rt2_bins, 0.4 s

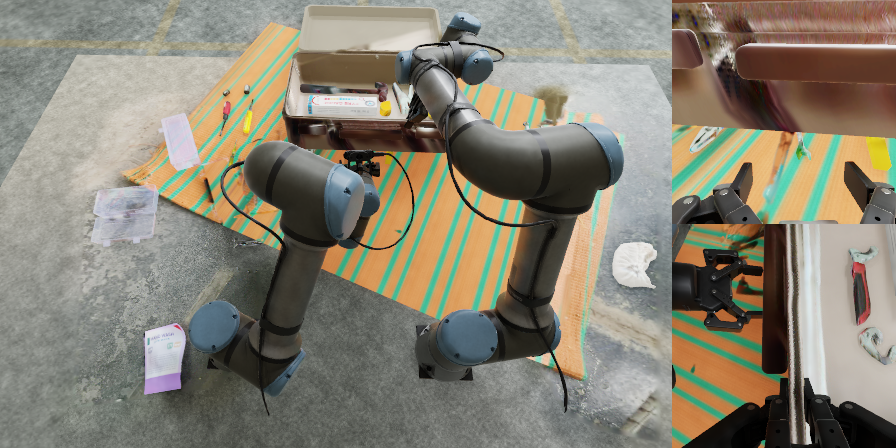R 650 -192 186, -18 34 -92, 98 -1 -19, 16. L 582 -27 73, 85 9 -52, 10 -100 0, 88. Camera -173 -10 1034, 47 3 -88, 4 -100 -1

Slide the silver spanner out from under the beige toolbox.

0 128 128 128 128 128 128 255 160 123 104 128 128 128 0
